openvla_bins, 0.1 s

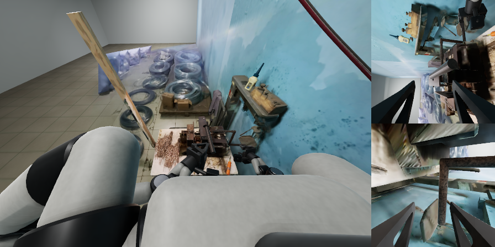R 377 178 757, -20 -26 94, 0 -96 -27, 56. L 89 117 486, 68 -36 64, 0 87 49, 59. Base. Camera 741, -1 -69 -72

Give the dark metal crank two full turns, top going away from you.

128 126 136 127 128 128 158 128 128 128 128 128 128 169 128 128 128
